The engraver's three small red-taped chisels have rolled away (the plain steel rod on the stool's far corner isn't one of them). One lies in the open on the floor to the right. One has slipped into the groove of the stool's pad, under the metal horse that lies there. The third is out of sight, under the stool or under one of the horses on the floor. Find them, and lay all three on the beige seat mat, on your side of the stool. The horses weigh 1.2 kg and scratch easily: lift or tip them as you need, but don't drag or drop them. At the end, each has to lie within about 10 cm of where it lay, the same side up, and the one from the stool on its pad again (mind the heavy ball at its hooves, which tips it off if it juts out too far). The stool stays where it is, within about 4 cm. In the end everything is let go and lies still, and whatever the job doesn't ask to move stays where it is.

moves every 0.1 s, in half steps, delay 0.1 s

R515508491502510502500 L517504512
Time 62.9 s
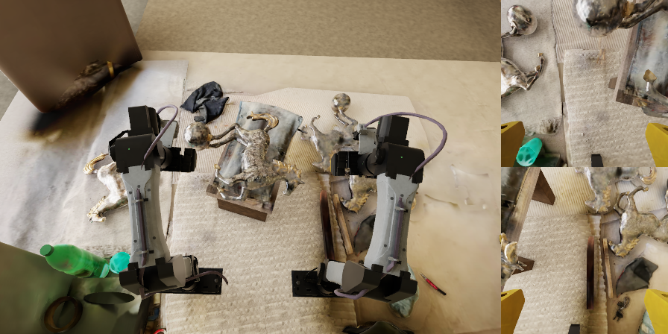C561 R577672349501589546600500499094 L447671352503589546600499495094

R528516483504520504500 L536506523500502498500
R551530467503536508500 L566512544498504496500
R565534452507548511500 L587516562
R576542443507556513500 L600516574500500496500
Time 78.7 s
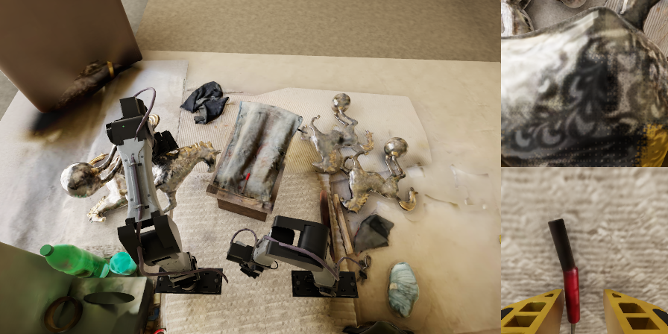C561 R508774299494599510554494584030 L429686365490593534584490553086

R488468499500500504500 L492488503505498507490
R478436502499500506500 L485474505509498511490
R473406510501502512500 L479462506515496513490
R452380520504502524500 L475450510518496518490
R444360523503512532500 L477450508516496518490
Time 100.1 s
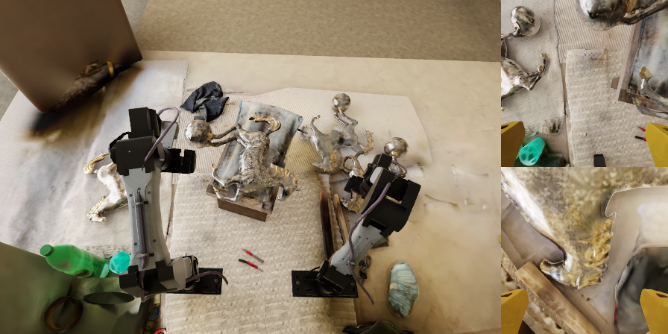C561 R616756363517597515584494447088 L447671351502589546600501494094

R500496502 L500504504
R500496502 L500502504
R500496502 L500502504
R500496502 L500502504
R500496502 L500502504
R500496502 L500502504
R500496502
hold
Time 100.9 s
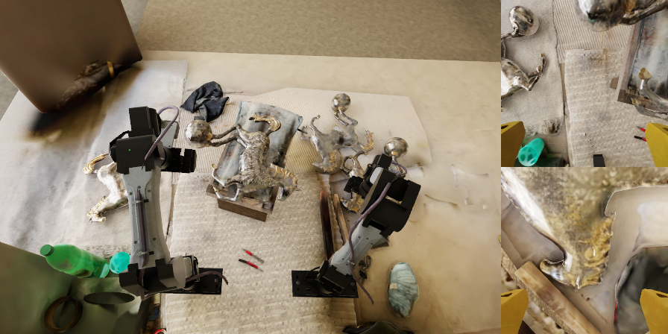C561 R616756363517597515584494447088 L447671351502589546600500494094

hold
hold
R502518504
R503540510
R503568508
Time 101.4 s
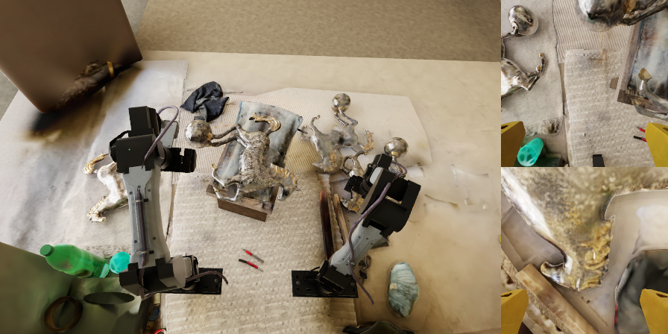C561 R617755364518597518584494446088 L447671352503589546600500494094

R500596502491500505500
R495608493487498507500
R497598494487498507500
R500580498491498505500
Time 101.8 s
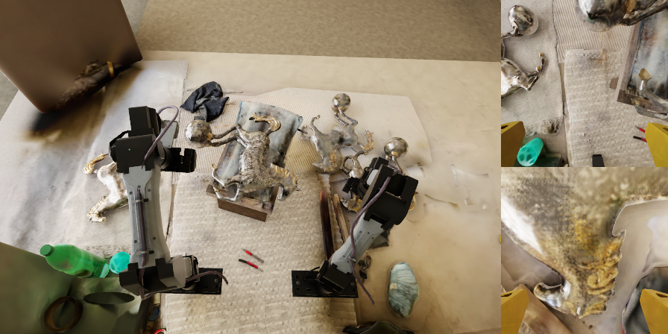C561 R618765366519596519584494446088 L447671352503589546600500495094

R502572502494498503500
R507568509496498504500
R509566509
R507552507
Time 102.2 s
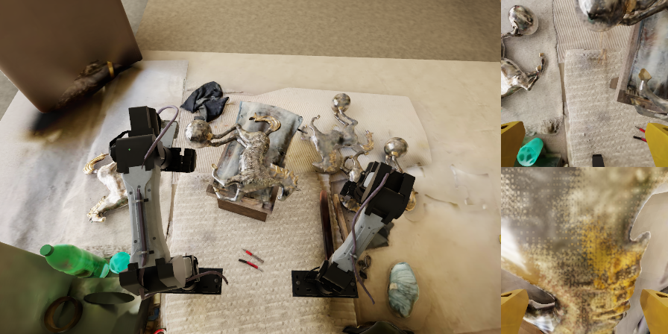C561 R619774367518597517584494446088 L447671352503589546600500495094

R502538502496498504500
R502526502
R502524504
R502524502
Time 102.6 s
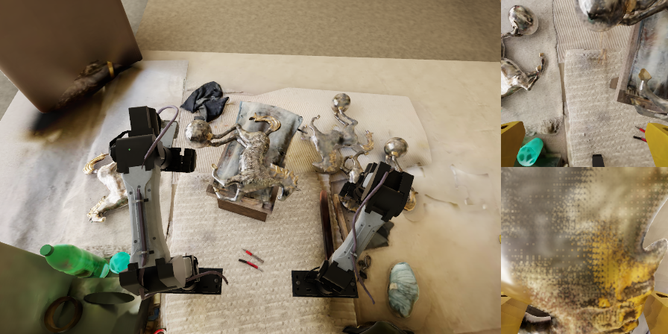C561 R619776367518597517584494446088 L447671352503589546600500495094

R502524502
R502524502
R502524502
R502524502
R500522500
R498514498
R500506500
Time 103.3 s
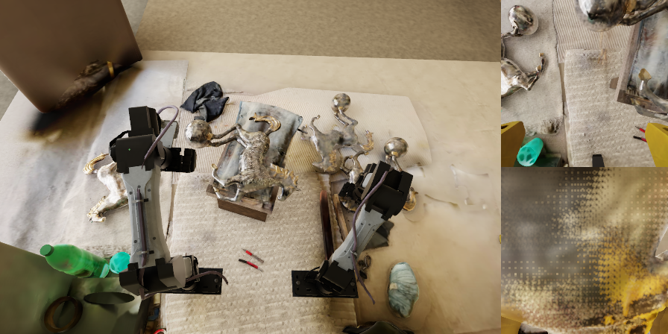C561 R619779367517597516584494447088 L447671352503589546600500495094

hold
hold
hold
hold
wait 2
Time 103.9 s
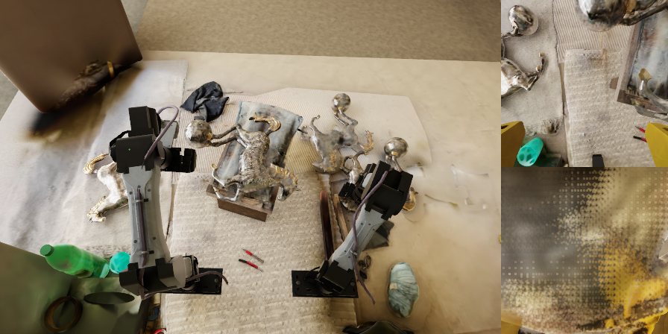C561 R619779367517597516585494447088 L447671352503589546600500495094

hold
R502502500498500500460
R502500500500500500460
R500500500500500500460
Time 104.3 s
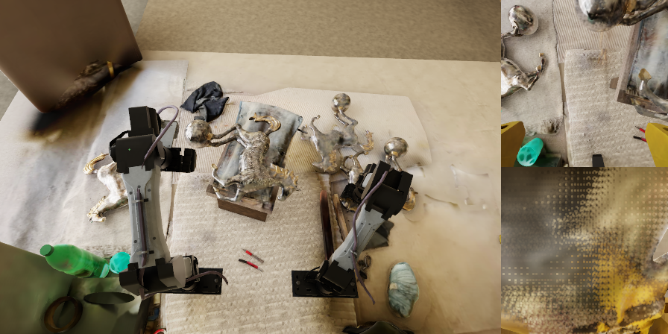C561 R619779367517597515585493447070 L447671352503589546600500495094

R498500500500500500460
R498500500500500500460
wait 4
R510486519509502495490
R521472538515502489490
R524450542517502490490
R528426547519502488490
R532404549519502488490
R536382550519502488490
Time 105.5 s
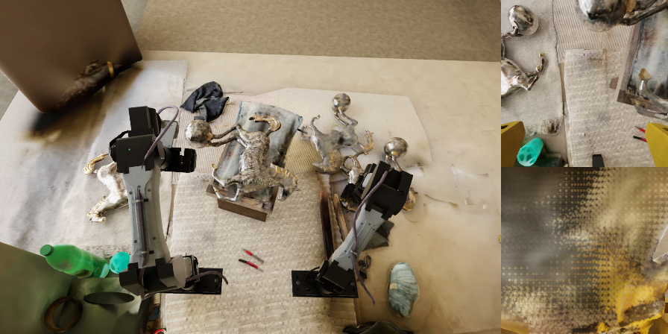C561 R619779367517597515585493447070 L447671352503589546600500495094

R555374537519492488490
R574376527522484484490
R597386515524476482490
R610392508524472478490
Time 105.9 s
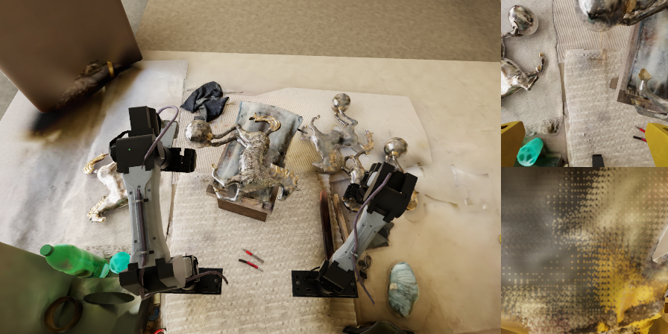C561 R621776365513598514587496451070 L447671352503589546600500495094

R616396507522470476490
R616398507522470476490
R618402509520468476490
R620406509520468478490
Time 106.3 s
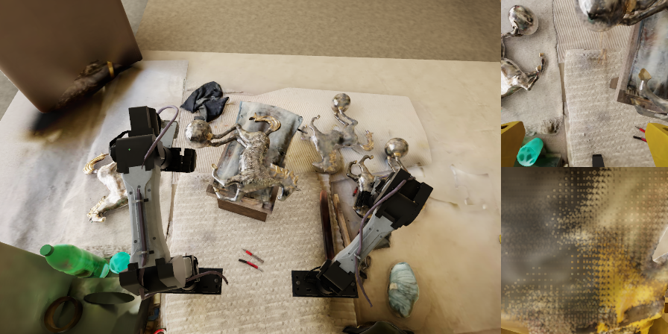C561 R631775357509598515593497464070 L447671352503589546600500495094

R609420518522472478490
R594438525522476480490
R573456537524482482490
R556470543523488486490
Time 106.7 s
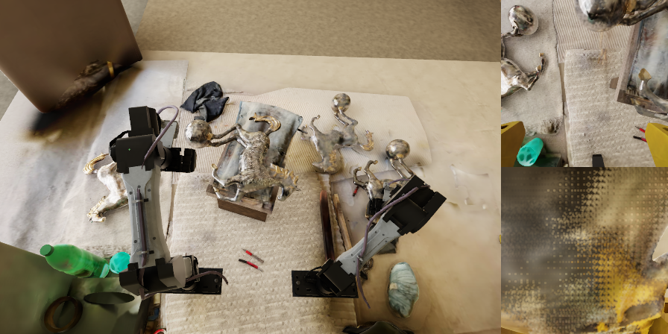C561 R641774351509598515597495475070 L447671352503589546600500495094

R542482544521492488490
R534488539519494490490
R527494533517496492490
R524502526513496493490
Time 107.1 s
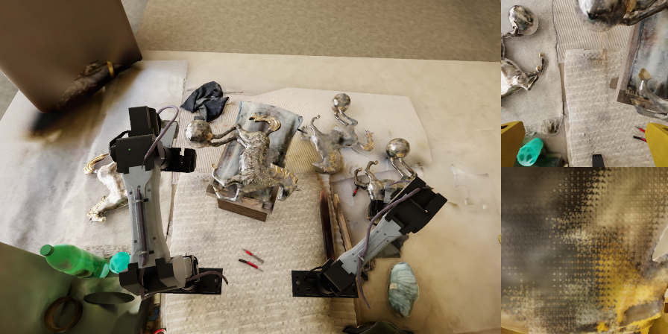C561 R644777352511598518597494477070 L447671352503589546600500495094

R516508520510496497490
R509514513508496499490
R501522506504496502490
R494528497502496504490
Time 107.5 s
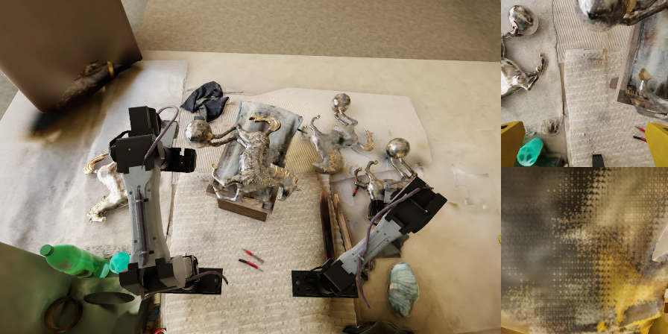C561 R644778352511598519597493477070 L447671352503589546600500495094

R496528500
R496528500
R496528500502496504521
R496528500502496504521
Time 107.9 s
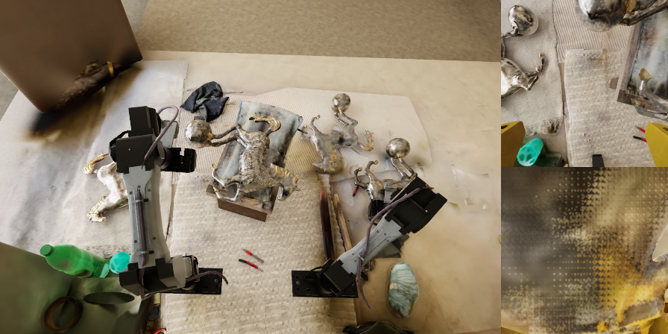C561 R644778352511598519597493477071 L447671352503589546600500495094

R496528500502498504517
R489518491497500506500
R491516489
R491516489
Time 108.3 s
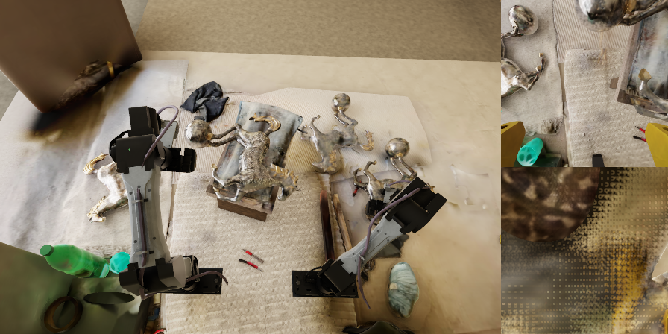C561 R645779353511597522597494478090 L447671352503589546600500495094

R491516489
R491516489
R491514489
R491514489
R491514491
R491514491
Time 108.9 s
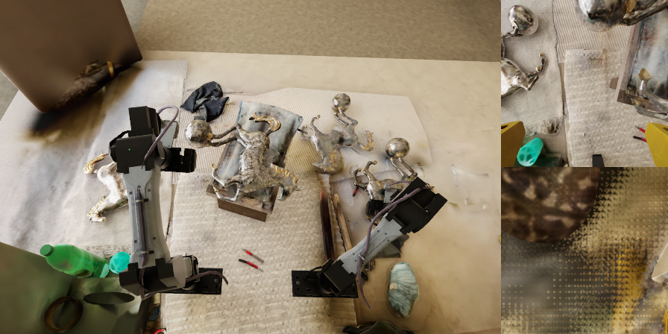C561 R645779353511597522597494478090 L447671352503589546600500495094

R491514491
R491514491
R491514491
R491514491
R491514491
R491514489
R491514489
R497510510502498500500
R503508530506498499500
R489484511502498504500
R475460488497500508500
R474440479495500508500
R482420478
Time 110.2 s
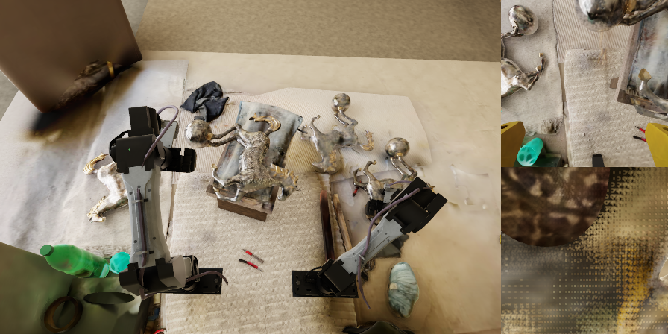C561 R643779353507597521598497479090 L447671352503589546600500495094

R499398490
R514386499507500491500
R506390519518506484494
R493396533526510480494
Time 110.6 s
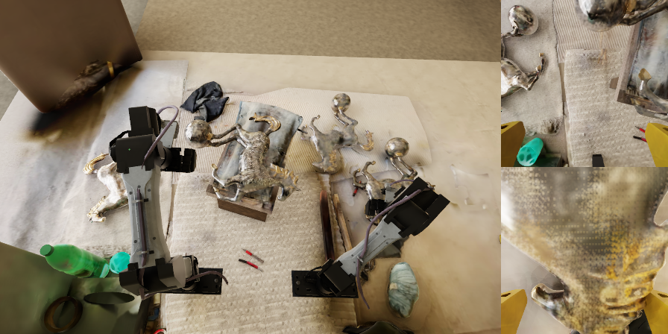C561 R640770350503598519598501479089 L447671352503589546600500495094

R444420535534520483478
R400444537541530490481
R373460530543538492472
R369466524545544494480
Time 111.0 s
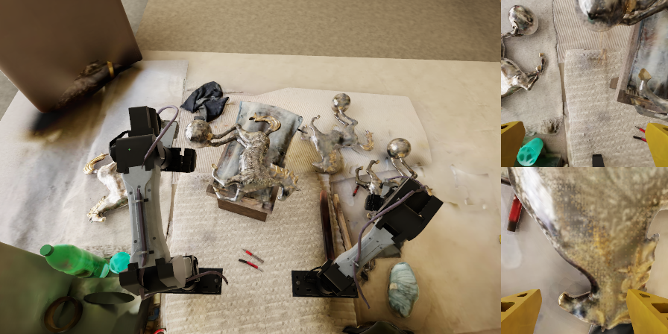C561 R632763355517592535595493471061 L447671352503589546600500495094

R392482516540546498476
R413500510534546501485
R460508524524536502491
R494516540516526503500
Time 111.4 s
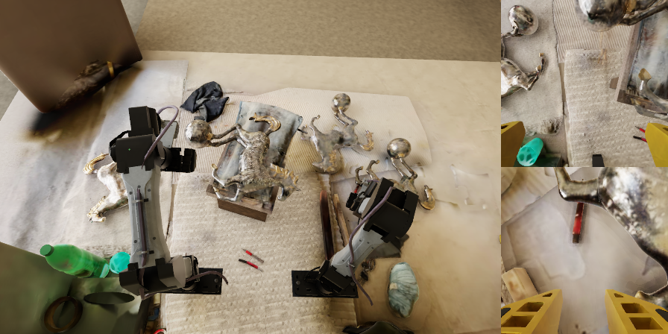C561 R614763360527582551590497456032 L447671352503589546600500495094

R515528538508518503500
R524522542506512499500
R513504527506506499500
R503490512504502498500
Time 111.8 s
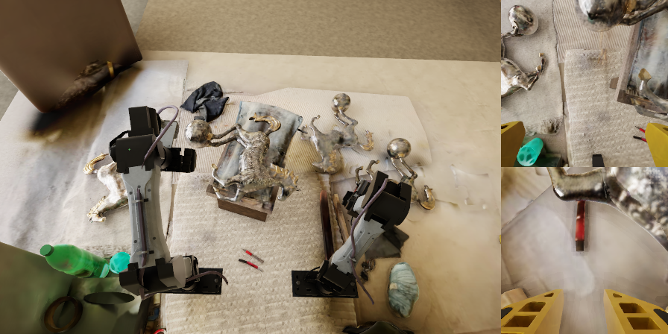C561 R615771364529582549586500449030 L447671352503589546600500495094

R499482508
R499480508
R499480508
R499480508
R499480508
R499480508
R499480508
R499482506
R501482506
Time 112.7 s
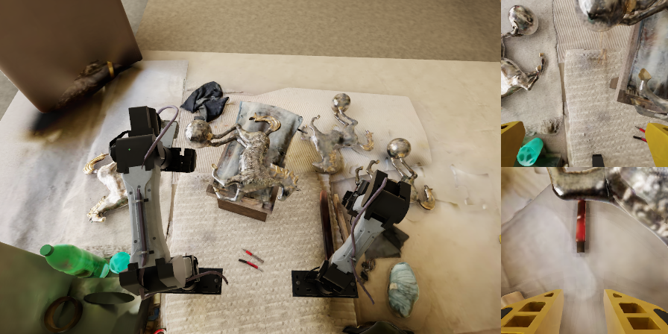C561 R615771365529582550586500449030 L447671352503589546600500495094

R504484504
R504488502
R502488502
R502488502
R502488502
R504488502
R502488502
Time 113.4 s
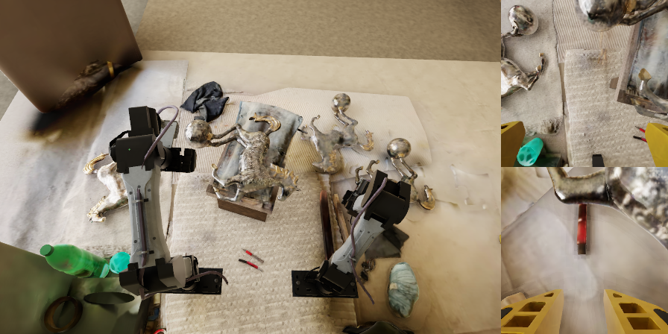C561 R615770365529581550586501449030 L447671352503589546600500495094

R502490502
R502494500
R502494502
R502494502
R502494502
R502494500
R502494500
R502494500
R502494500
R502494500
R502496500
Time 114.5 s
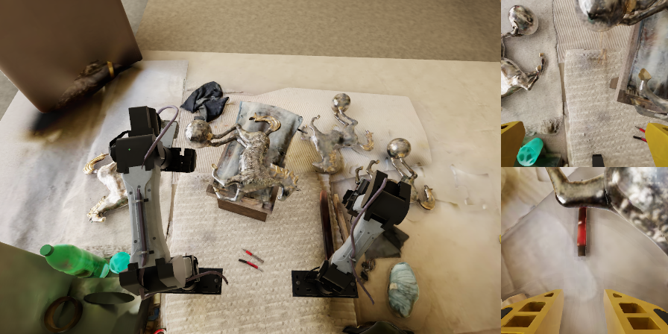C561 R615769365530581551586500448030 L447671352503589546600500495094

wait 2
R507508513500502500500
R512516525500504500500
R518526540500506500500
R520542546498508502500
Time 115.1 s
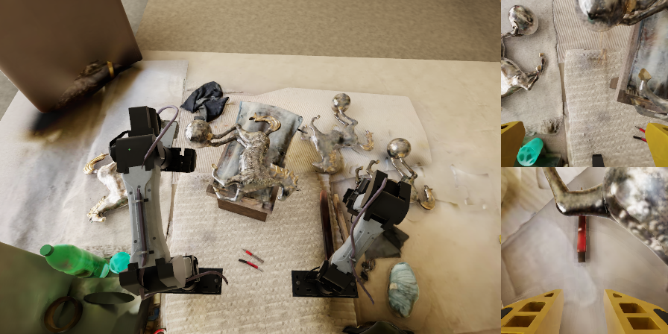C561 R616768368531580552585500448030 L447671352503589546600500495094

R515554532496506504500
R512556521494504503500
R512554517494502503500
R512552519
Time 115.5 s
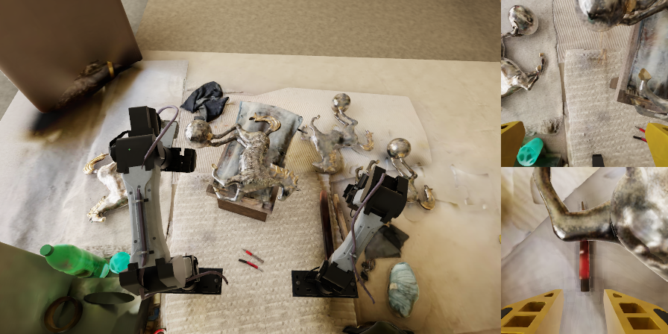C561 R619773374532580551584501446030 L447671352503589546600500495094

R512552519
R511554515
R507544509
R506534505
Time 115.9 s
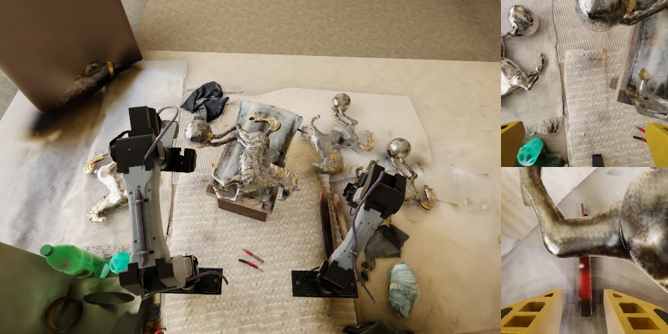C561 R620778377532580551584501446030 L447671352503589546600500495094

R504526502
R504524500
R502526498
R502526498
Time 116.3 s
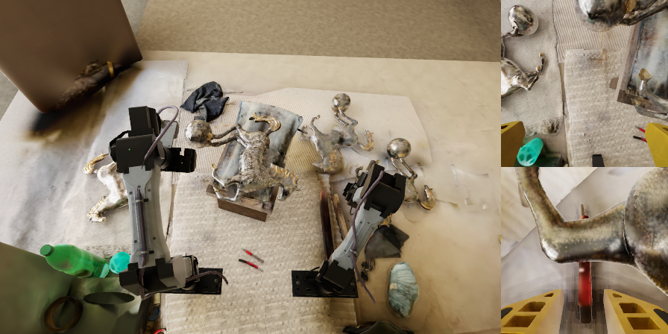C561 R621778377532580551584501446030 L447671352503589546600500495094

R502526498
R502526498
R502526498
R502526498
R500520496
R499516494
R497516492
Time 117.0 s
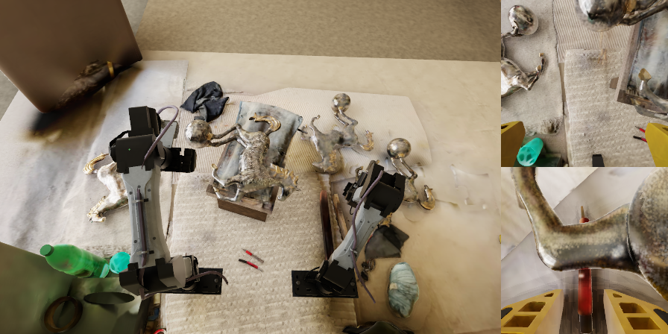C561 R621779378533580551584501446030 L447671352503589546600500495094

R495516491
R495516491
R495516491
R497516492
R497516492
R495516491
R493516489
R495516489
R495516489496500502470
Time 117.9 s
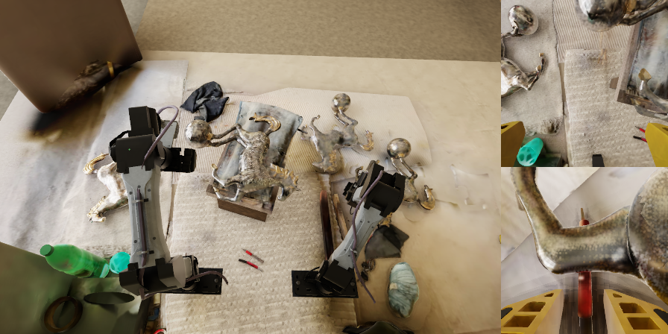C561 R622779379533579551584501445030 L447671352503589546600500495094

R495516489496500502470
R493516487496500504491
R491516487496500504491
R491516489496500504491
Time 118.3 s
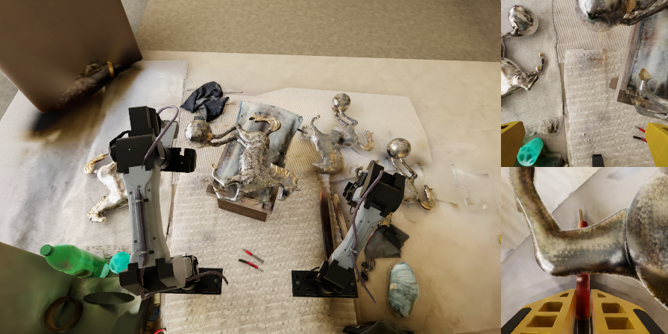C561 R622779379533579551584500445010 L447671352503589546600500495094

R478500476500500502491
R465486463502500500491
R457484442502502500491
R454480431498504502491
R460466434
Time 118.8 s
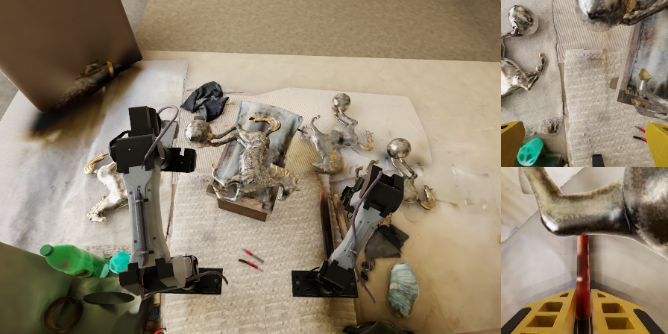C561 R618779373534578552583501445010 L447671352503589546600500495094

R463452440496504500491
R467426447496502502491
R470404453496500502491
R472386461
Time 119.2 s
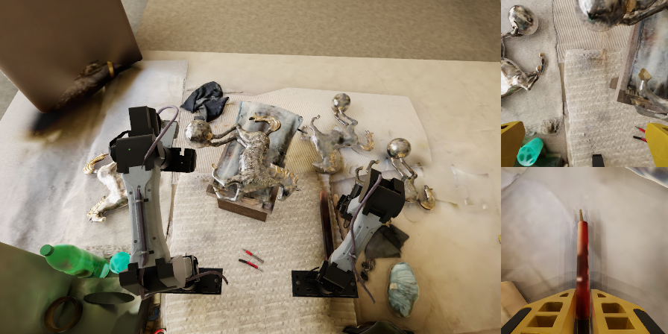C561 R611775360532583545583499444010 L447671352503589546600500495094

R467382467509498495491
R442408458502476496491
R418432448496454500491
R396466434488440501491
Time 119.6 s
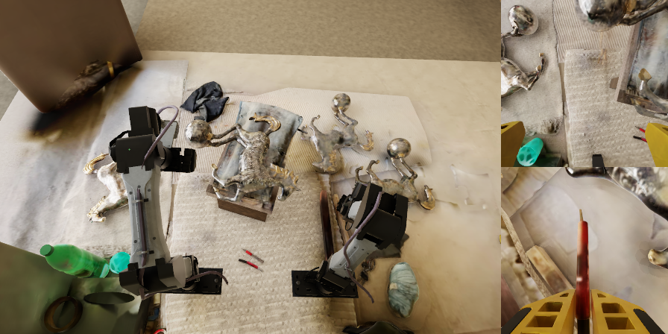C561 R604760353530584545585499447010 L447671352503589546600500495094

R380484428488432501491
R375494422486430501491
R375498418486430501491
R381498422486430499491
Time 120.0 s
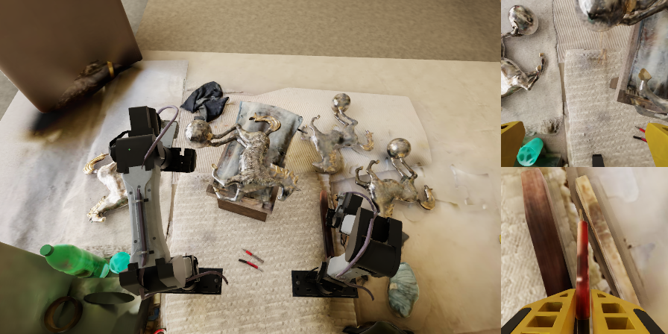C561 R586758339514590542597496476010 L447671352503589546600500495094

R385502425486432499491
R398504436490434499491
R409506443494436501491
R422506452498436502491
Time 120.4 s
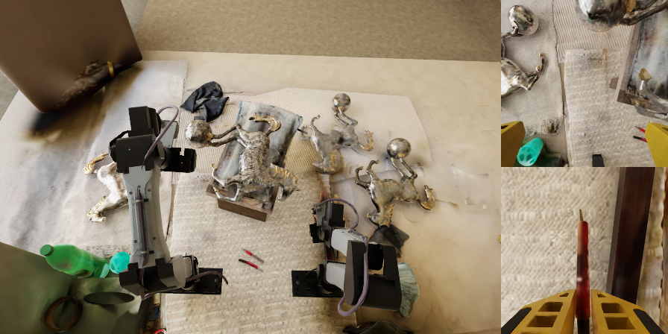C561 R568759327500594535599495512010 L447671352503589546600500495094

R428508457500434502491
R431510459500432502491
R432514457498430502491
R431514461500430502491
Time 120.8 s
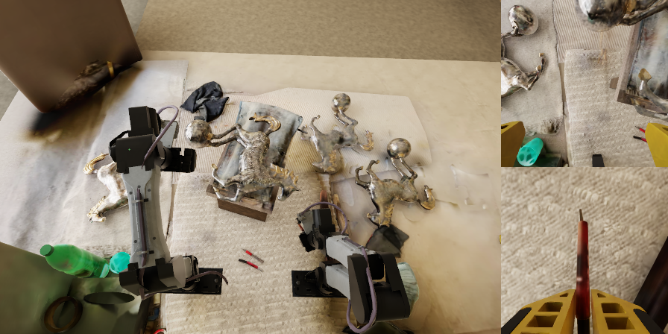C561 R557760322489594532590495544010 L447671352503589546600500495094

R433514464500430502491
R430506475502430502491
R429500485504430502491
R427498489506432505491
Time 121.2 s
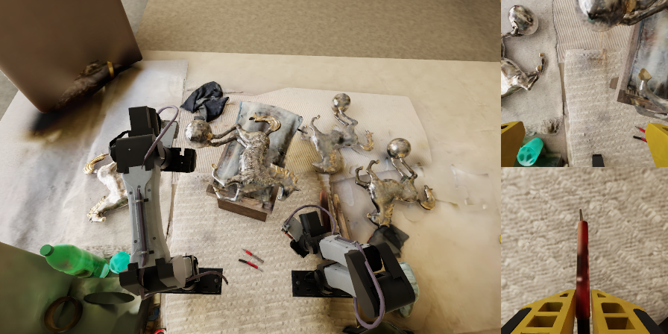C561 R546762317480595525569495573010 L447671352503589546600500495094

R422498495505436507491
R404504493505464515491
R388512492502490518491
R396514490498508522491
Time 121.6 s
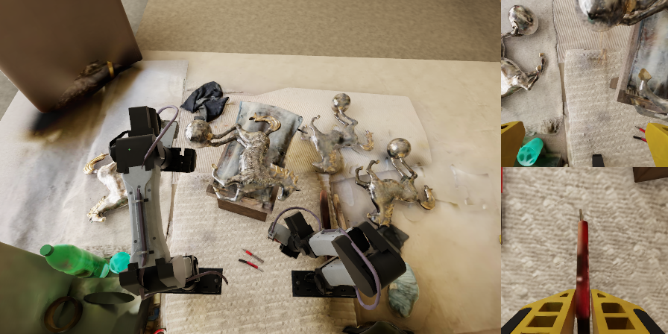C561 R533763316470593521544494590010 L447671352503589546600500495094

R416516492494520520491
R450520497495520514491
R470522499495516508491
R492526497496510502491
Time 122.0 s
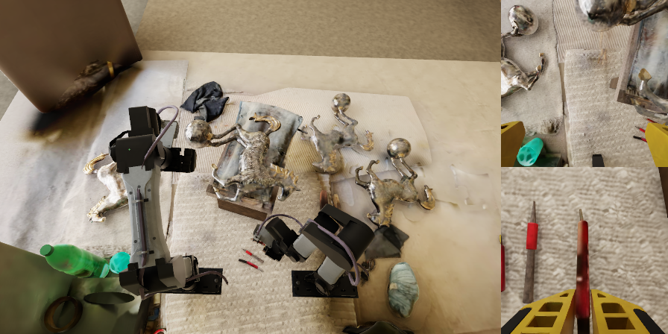C561 R520767315462590522547498588010 L447671352503589546600500495094

R501528494496506500491
R503518492
R505506488496498500491
R507502487494498499521
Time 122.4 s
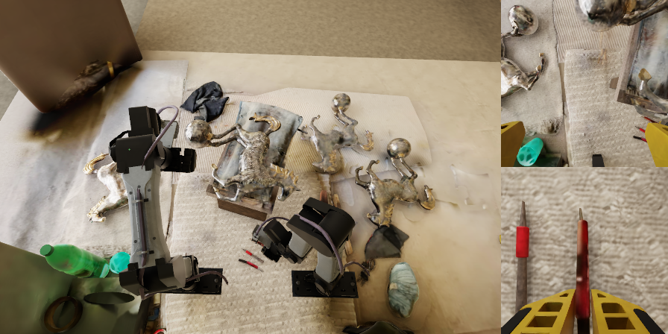C561 R519771316462590523550499587010 L447671352503589546600500495094

R507502487496498500521
R505502486496496500515
R505500488
R505500488
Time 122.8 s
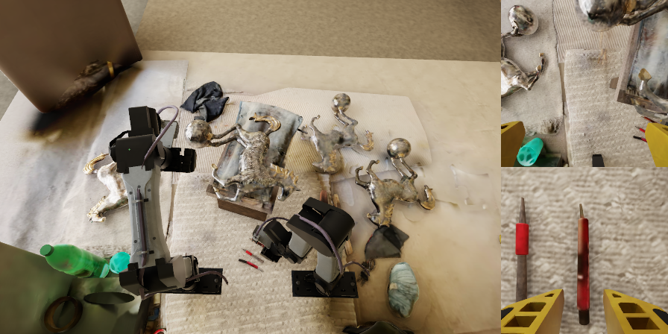C561 R519771315463590522550500587030 L447671352503589546600500495094

R503500488
R503500488
R503500488
R503500488
R503500488
R503500488
R503500488
R503500490
R505500490
R505500490
R503500490
R503500490
R505500490
R505500490
R496470498500498502500
R489440505
R475408514507502507505
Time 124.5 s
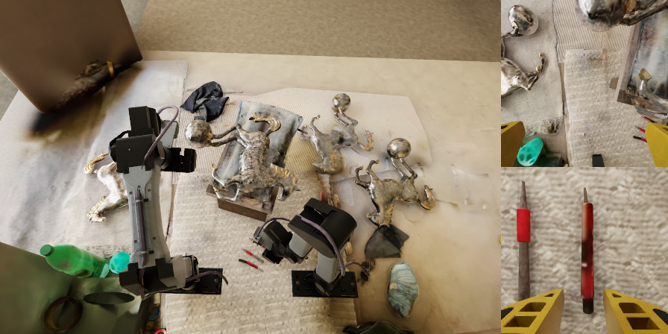C561 R522771313467593517550502587030 L447671352503589546600500495094

R464392519513504509505
R465386491508506501519
R465382469503510494517
R460394474502512498517
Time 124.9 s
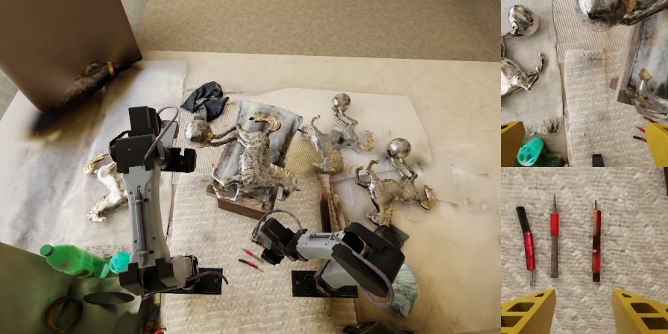C561 R520756309472595515548501588047 L447671352503589546600500495094

R461410486504516502510
R478454494502512502505
R488486497500508504500
R496494502
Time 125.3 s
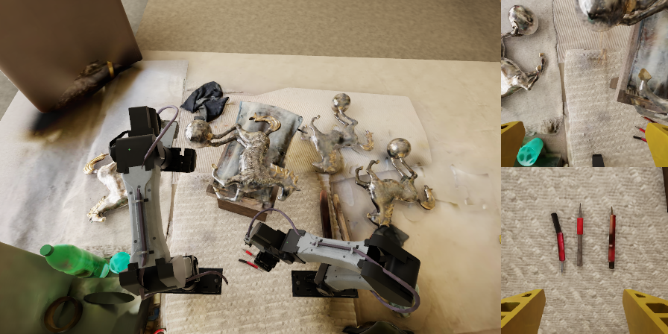C561 R516746305475596514551501586060 L447671352503589546600500495094

R496494502
R496494502
R496494502
R496494502
R496494502
R496496502
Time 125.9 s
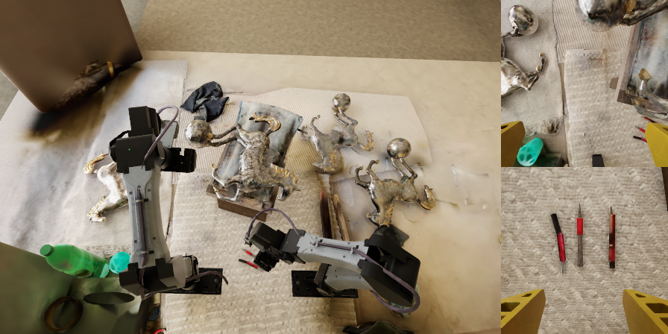C561 R516746305475596514552501586060 L447671352503589546600500495094

R496496502
R496496502
R498496502
R498496502
R498496502
R498496502
R498496502
R498496502
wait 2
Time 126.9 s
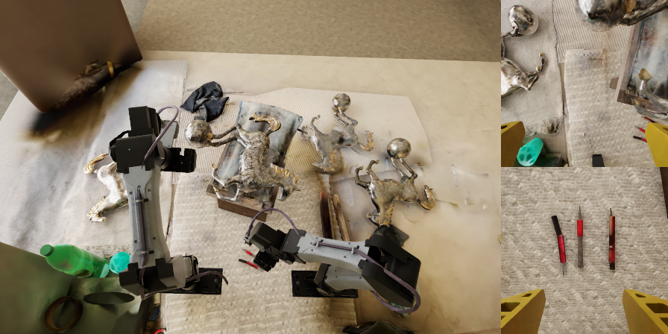C561 R516746305474596514552501585060 L447671352503589546600500495094

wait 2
R520522500496500498500
R540544500493502493500
R584576504487510485500
R614594503482516476500
